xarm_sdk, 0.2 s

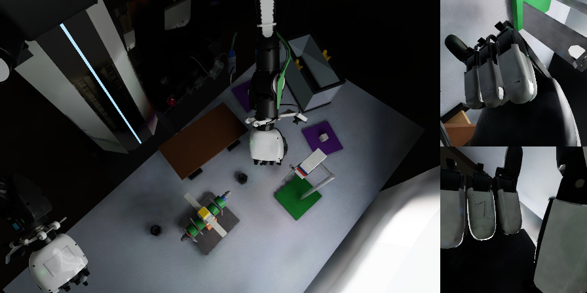R 326 -344 129, 0 10 -99, -100 4 1, 45, tips 39 102 69, 40 33 75, 23 74 8, 39 72 -5, 53 72 -17. L 395 264 40, -31 -2 -95, 75 -62 -23, 30, tips 30 -100 72, 31 -45 74, 19 -74 9, 32 -73 -5, 47 -73 -20. Camera 541 -50 857, -27 23 -93, 65 76 0
right.set_servo_cartesian([325.8, -344.0, 128.6, 179.6, 5.8, -92.5])
right.set_gripper_position(404)
right.move_thumb(38.8, 102.5, 68.8)
right.move_index(39.7, 33.1, 74.9)
right.move_middle(23.4, 73.8, 8.2)
right.move_ring(38.6, 71.8, -4.9)
right.move_little(52.8, 72.4, -16.7)
left.set_servo_cartesian([395.3, 264.4, 40.0, -166.3, 11.6, 53.3])
left.set_gripper_position(268)
left.move_thumb(30.2, -100.1, 71.7)
left.move_index(30.9, -44.5, 74.3)
left.move_middle(19.5, -73.8, 8.8)
left.move_ring(32.0, -72.8, -4.8)
left.move_little(47.3, -72.7, -19.9)

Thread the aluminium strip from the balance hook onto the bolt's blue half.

right.set_servo_cartesian([325.7, -343.8, 128.5, 179.6, 5.9, -92.5])
right.set_gripper_position(450)
right.move_thumb(38.9, 101.8, 68.7)
right.move_index(39.7, 33.3, 74.9)
left.set_servo_cartesian([402.0, 251.7, 40.9, -163.7, 3.6, 49.0])
left.set_gripper_position(322)
left.move_thumb(30.3, -99.8, 71.6)
left.move_index(30.9, -44.9, 74.2)
